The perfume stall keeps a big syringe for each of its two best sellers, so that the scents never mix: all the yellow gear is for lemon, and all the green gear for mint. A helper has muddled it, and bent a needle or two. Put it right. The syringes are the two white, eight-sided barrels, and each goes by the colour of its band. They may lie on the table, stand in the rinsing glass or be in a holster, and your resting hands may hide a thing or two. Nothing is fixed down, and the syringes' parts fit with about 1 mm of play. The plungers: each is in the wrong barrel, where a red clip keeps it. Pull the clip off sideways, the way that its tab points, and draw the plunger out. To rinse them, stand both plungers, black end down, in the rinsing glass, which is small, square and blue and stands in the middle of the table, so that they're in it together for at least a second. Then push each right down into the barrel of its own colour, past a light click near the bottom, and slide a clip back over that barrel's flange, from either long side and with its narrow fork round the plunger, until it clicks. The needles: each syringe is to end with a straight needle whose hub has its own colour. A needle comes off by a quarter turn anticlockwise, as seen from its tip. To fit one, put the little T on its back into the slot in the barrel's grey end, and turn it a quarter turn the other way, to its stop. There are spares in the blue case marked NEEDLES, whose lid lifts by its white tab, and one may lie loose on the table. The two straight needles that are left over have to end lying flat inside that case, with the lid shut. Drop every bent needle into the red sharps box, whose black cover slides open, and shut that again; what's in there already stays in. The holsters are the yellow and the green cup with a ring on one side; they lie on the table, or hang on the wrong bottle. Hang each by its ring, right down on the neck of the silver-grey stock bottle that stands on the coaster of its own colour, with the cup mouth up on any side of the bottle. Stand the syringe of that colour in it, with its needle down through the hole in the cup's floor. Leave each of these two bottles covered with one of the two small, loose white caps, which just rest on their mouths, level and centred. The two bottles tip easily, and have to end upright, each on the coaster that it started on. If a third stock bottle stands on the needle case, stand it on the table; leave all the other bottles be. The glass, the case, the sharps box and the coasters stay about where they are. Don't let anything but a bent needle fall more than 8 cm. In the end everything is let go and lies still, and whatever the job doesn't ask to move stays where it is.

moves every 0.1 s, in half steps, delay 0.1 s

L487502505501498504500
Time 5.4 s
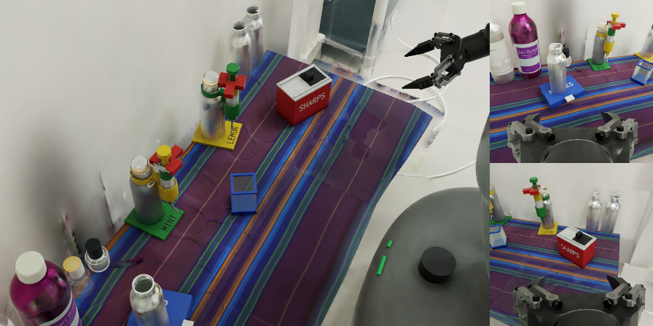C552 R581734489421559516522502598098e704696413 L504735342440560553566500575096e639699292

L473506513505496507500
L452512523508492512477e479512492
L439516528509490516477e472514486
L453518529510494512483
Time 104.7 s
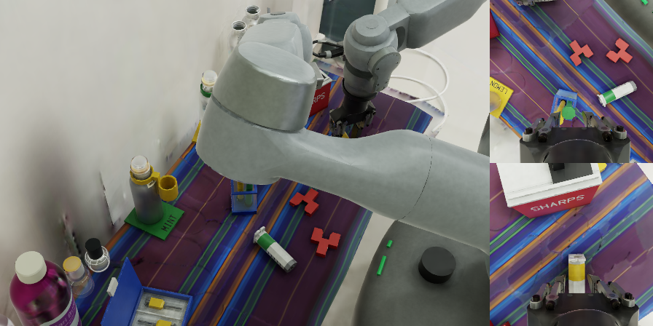C552 R554771472497600508592500538036e633679511 L506738431489599506531509405035e503618350

R500470500
R499454504502500502500
R500440520509498506500e509460516
R503436533513494509500e517450518
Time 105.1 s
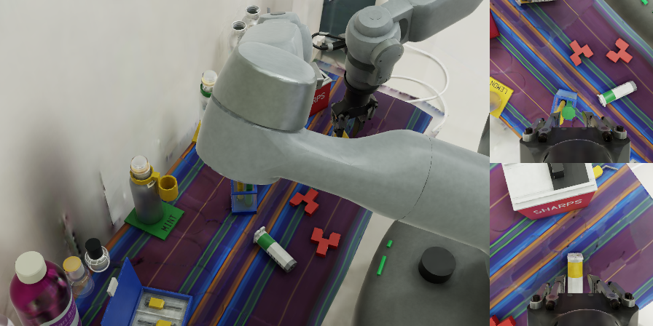C552 R554765473496600509592500539036e634676512 L506738431489599506531509405035e503618350

R509442557520490510500
R512446574526488513500
R506448579527488516500
R500448580529488516500
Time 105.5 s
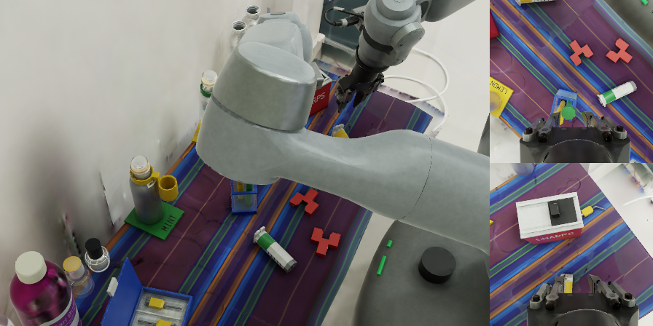C552 R555753485486596524589502545036e640668514 L506738431489599506531509405035e503618350

R486452571529488516500
R474456560527488516500
R465470534524490513500
R463484513520492512500e477498503
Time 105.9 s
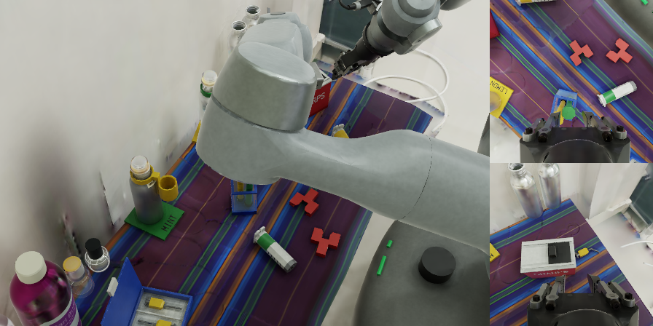C552 R550744499473587541585501553036e646663515 L506738431489599506531509405035e503618350

R464494497514492509500e469500504
R476498495509494504500
R481500492505496503500
R479500492505496503500
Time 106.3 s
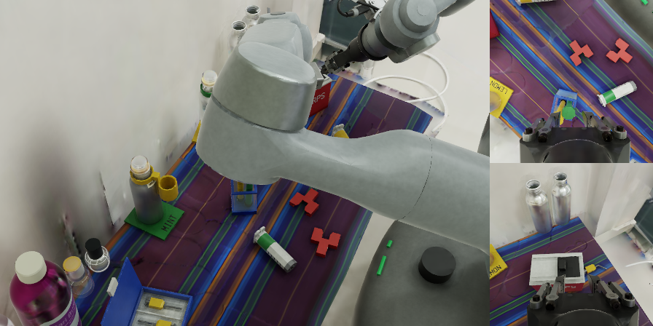C552 R544742500466581548583501556036e642663515 L506738431489599506531509405035e503618350

R481504492505496503500
R485504493505498503500
R489504492e481494502
R489504492504498503500e481490502
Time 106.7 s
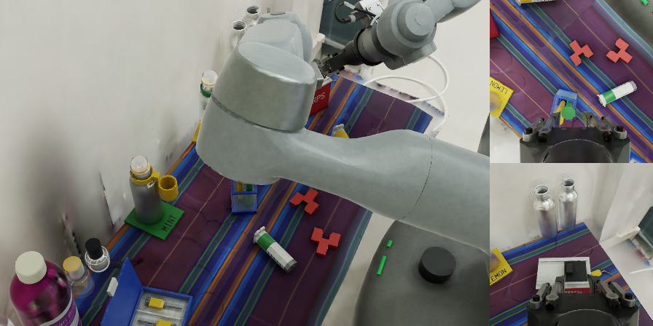C552 R541742499464578551582501558036e639665515 L506738431489599506531509405035e503618350

R489502494
R491504492504496501500
R491500496
R496502497
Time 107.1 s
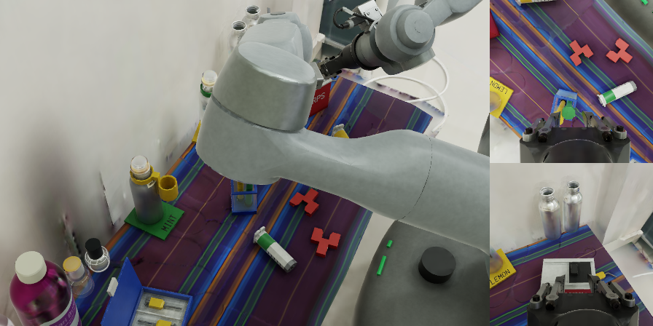C552 R539742499462576552581500559036e636664515 L506738431489599506531509405035e503618350

hold
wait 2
R498506502
R495510505
R490520510
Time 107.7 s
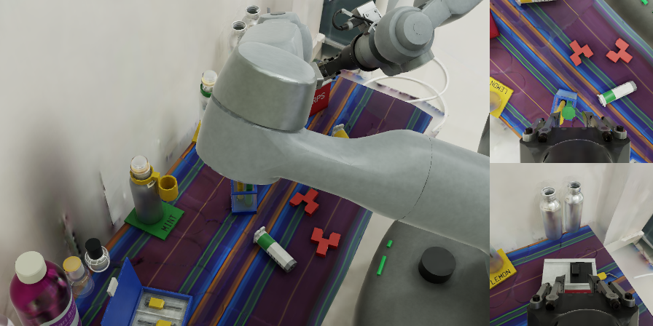C552 R539743499461576552581500559036e635664515 L506738431489599506531509405035e503618350

R487526516
R488530520
R488528520
R491522514e487494502
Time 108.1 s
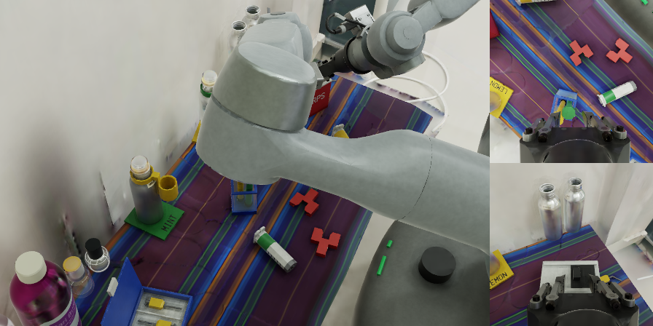C552 R536748502461576552581500559036e635665515 L506738431489599506531509405035e503618350

R492518511e487492502
R497510505500500500465
R500504502500500500465
R500500500500500500474
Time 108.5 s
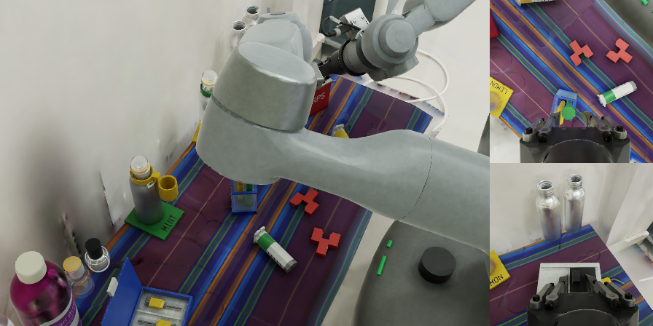C552 R535750504461576552581500559019e633665515 L506738431489599506531509405035e503618350

R500500500500500500489
R500500500500500500489
R500500500500500500489
R495500497
R491500494
R482500486
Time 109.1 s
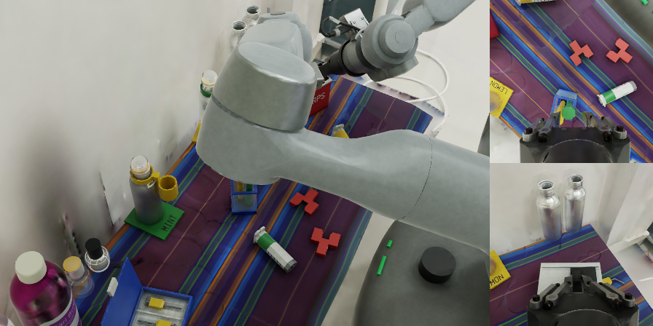C552 R534750503461576552580500559012e632665515 L506738431489599506531509405035e503618350

R477500483
R473500480
R477500483
R480500486
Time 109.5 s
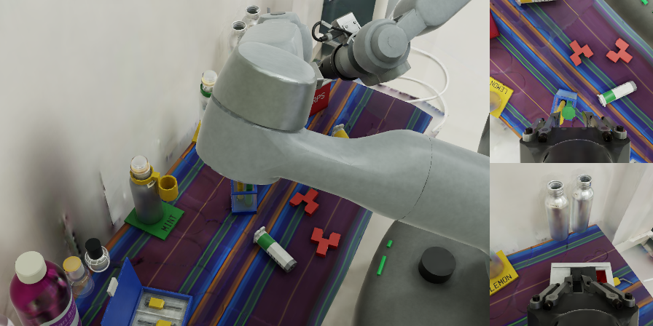C552 R530750500461576552581500559012e627666515 L506738431489599506531509405035e503618350

R486500489e474490499
R487500491e475486501
R489500492
R489500492
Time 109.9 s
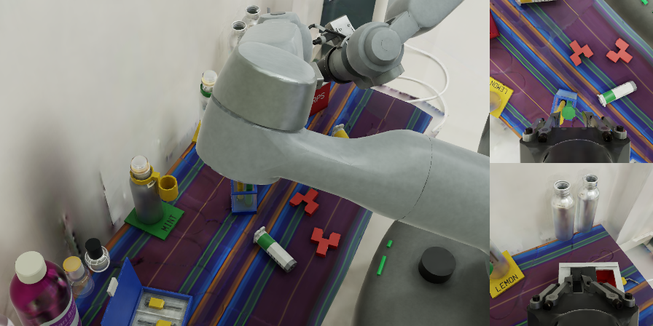C552 R528750499461576552581500559012e623666514 L506738431489599506531509405035e503618350

R491500492
R489500492
R493500494e482484500
R496500497e485484501
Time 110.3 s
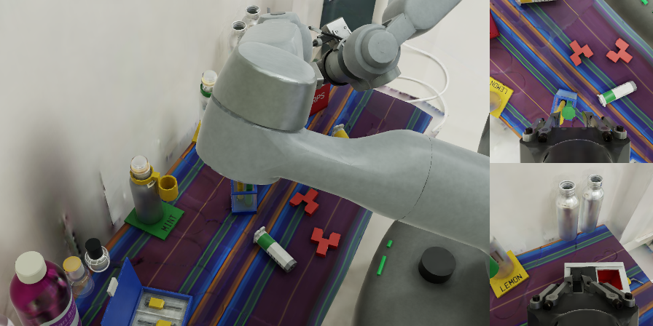C552 R526750497461576552581500559012e621666514 L506738431489599506531509405035e503618350

hold
hold
hold
R500500498500500500514
R500500498500500500513
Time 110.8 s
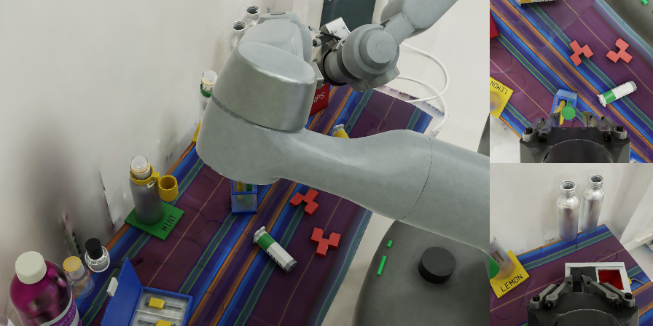C552 R526750497462576552581500559012e619664514 L506738431489599506531509405035e503618350

R500500498500500500511
hold
hold
hold
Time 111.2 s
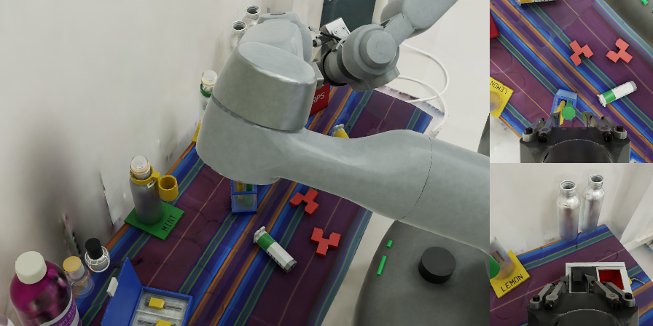C552 R526750497462576552581500559023e619664514 L506738431489599506531509405035e503618350

hold
R503494496
R506488493
R511476486500498500500
R518466483498494498500
R518468489499484494500e522462511
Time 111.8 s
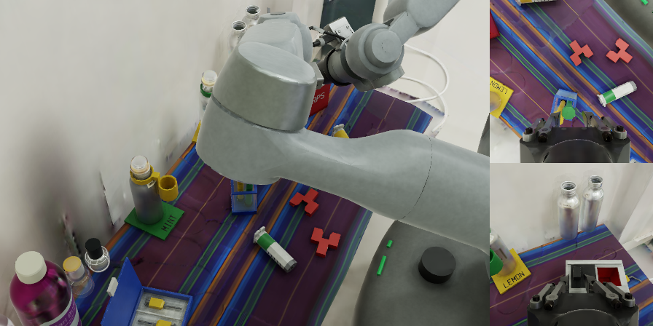C552 R527748495461576552580499560023e620662514 L506738431489599506531509405035e503618350

R518474504502478490500e534456513
R523488519503472484506
R523494527501468484506
R523490537501468484505
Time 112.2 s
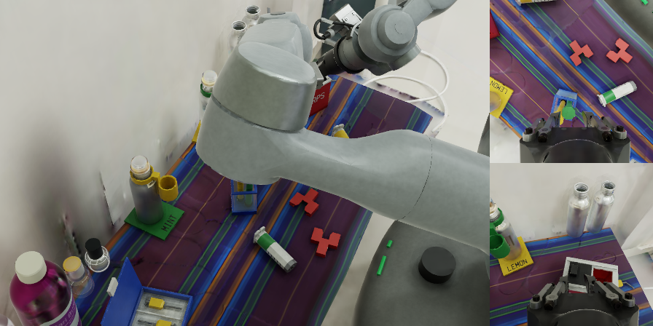C552 R530743494459579545566493574026e627655516 L506738431489599506531509405035e503618350

R525490538501468484500
R523488537501468484500
R525490540503468484500
R522492541503468484500
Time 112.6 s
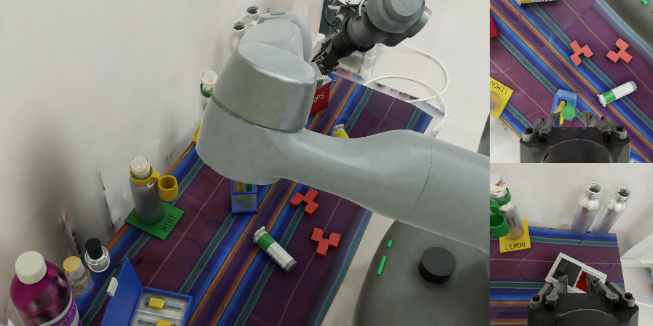C552 R534742499458584534543485589029e639650517 L506738431489599506531509405035e503618350

R522494541501470484500
R522498541501470484500
R522504541503470484500
R525510540502468482500
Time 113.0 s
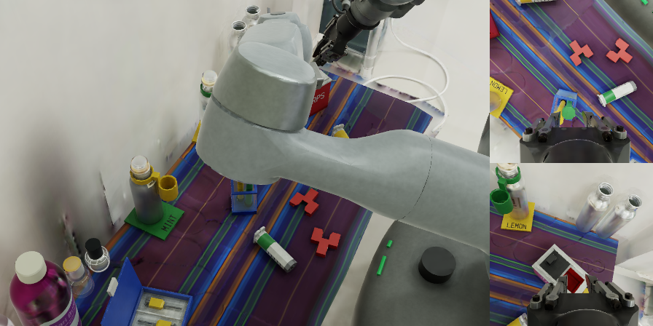C552 R537740505460588525519481596029e646644516 L506738431489599506531509405035e503618350

R533520539502466478500e464372489
R542526545505464476500e462388486
R541522549507464477500
R533526537504466478500
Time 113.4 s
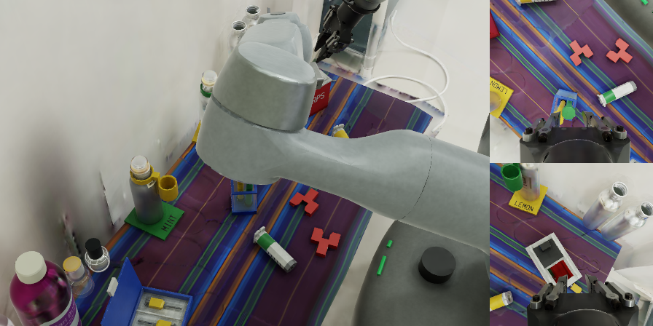C552 R541742511465592517491479597029e641625515 L506738431489599506531509405035e503618350

R519522528502468482500e451450488
R510526522504468482500e430446484
R510532520506466481500
R508538512504464480500
